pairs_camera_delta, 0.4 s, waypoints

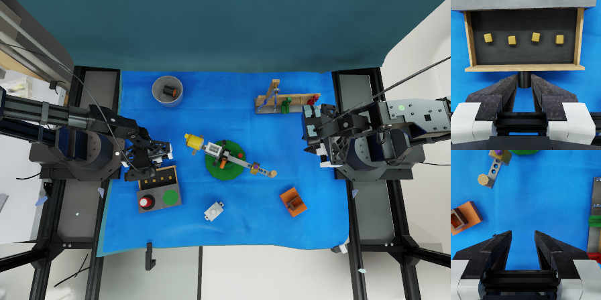R 223 -17 593, -36 23 90, -5 -97 23, 28. L -244 55 746, 5 55 84, -98 18 -6, 15. Camera 772, 2 -23 -97

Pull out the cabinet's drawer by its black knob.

R: position x=+0 y=+0 z=+0 grip=+1 | L: position x=+0 y=+0 z=+0 grip=+13
